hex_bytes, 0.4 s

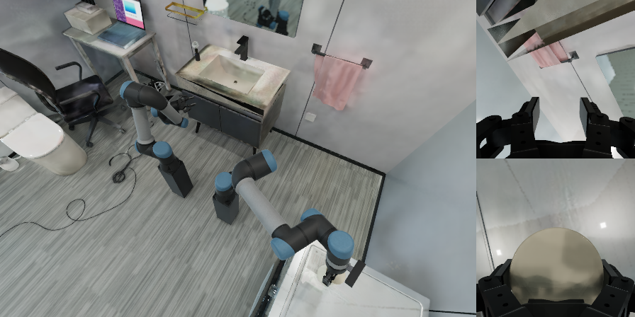R 386 1004 80, 21 95 -22, -70 -1 -71, 75. L -330 1142 1207, 96 -14 24, -28 -50 82, 40. Camera 1674, 0 85 53, 100 0 0

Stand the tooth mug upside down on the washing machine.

7FD7F082780080080097E800800800800800800886
